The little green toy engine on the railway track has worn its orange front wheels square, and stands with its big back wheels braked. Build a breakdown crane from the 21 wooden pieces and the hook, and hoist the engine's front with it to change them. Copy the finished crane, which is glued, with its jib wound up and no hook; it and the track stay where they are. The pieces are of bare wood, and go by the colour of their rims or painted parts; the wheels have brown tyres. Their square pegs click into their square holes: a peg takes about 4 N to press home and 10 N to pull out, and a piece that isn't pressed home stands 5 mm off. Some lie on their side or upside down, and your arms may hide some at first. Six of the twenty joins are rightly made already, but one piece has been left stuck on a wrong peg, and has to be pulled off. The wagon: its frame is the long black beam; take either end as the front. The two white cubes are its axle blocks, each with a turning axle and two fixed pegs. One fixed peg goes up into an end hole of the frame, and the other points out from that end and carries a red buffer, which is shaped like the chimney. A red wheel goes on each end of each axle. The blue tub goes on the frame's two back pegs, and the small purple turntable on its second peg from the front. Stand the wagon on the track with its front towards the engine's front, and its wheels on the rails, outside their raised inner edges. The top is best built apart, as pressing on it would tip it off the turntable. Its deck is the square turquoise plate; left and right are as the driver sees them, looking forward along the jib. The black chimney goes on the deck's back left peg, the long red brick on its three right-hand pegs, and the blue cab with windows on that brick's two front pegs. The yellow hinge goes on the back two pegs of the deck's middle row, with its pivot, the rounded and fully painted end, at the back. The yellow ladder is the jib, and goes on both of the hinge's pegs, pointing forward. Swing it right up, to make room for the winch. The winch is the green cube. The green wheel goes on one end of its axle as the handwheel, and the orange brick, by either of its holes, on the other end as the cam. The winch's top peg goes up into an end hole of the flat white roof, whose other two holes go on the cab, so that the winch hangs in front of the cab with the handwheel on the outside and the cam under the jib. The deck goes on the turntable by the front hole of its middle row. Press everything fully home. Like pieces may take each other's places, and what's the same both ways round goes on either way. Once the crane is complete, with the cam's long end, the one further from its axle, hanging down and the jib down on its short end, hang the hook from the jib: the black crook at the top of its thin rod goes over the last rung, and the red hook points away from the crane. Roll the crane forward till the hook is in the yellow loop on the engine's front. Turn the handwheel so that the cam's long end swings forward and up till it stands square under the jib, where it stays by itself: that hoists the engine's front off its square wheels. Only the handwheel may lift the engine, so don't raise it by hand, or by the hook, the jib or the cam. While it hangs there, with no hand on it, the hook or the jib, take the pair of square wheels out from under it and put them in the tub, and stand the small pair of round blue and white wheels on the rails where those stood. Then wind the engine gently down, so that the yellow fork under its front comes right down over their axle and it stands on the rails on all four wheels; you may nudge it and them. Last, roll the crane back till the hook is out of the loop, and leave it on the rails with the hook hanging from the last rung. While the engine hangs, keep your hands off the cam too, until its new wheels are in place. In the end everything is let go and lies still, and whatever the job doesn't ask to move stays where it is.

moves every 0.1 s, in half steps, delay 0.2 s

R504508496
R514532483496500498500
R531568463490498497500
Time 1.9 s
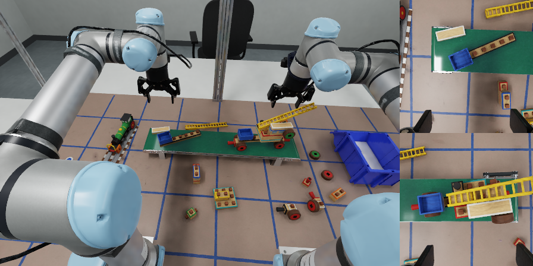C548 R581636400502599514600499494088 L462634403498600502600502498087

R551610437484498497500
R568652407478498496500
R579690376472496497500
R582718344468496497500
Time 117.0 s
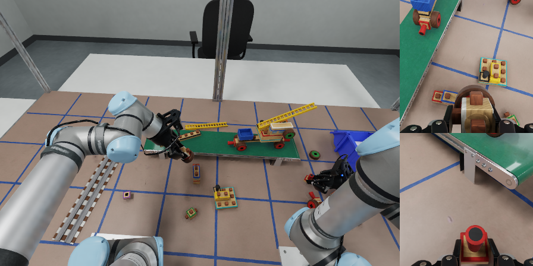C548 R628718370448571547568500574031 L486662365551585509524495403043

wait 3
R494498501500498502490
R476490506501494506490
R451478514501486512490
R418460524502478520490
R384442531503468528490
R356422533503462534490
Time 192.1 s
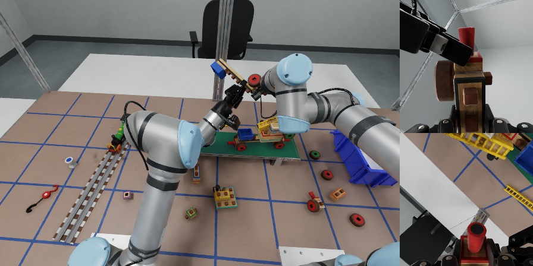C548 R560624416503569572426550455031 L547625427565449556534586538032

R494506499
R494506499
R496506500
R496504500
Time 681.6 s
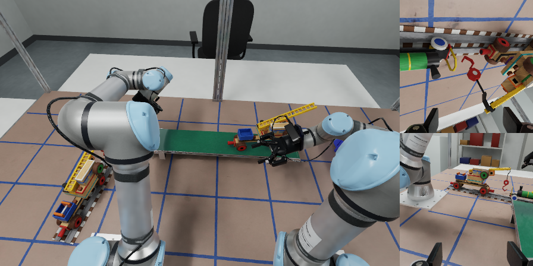C548 R554673371406531484481493598072 L407677419431560459519461410075

hold
hold
hold
hold
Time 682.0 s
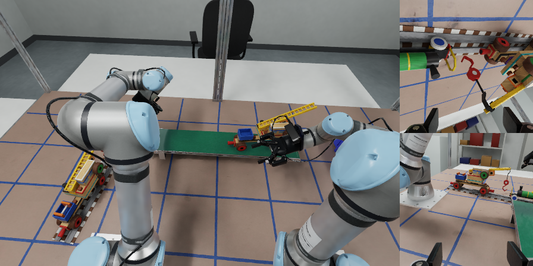C548 R554673371406531484481493598072 L407677419431560459519461410075

hold
hold
hold
hold
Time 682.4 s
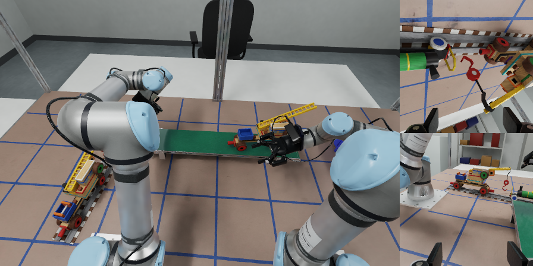C548 R554673371406531484481493598072 L407677419431559459519461410075

hold
hold
hold
hold
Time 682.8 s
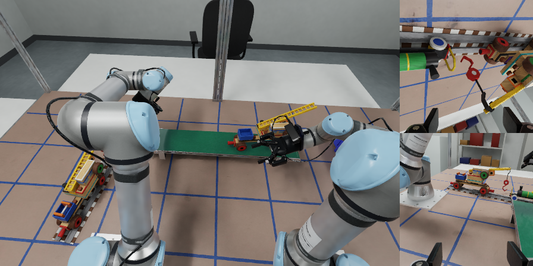C548 R554673371406531484481493598072 L407677419431559459519460410075

done
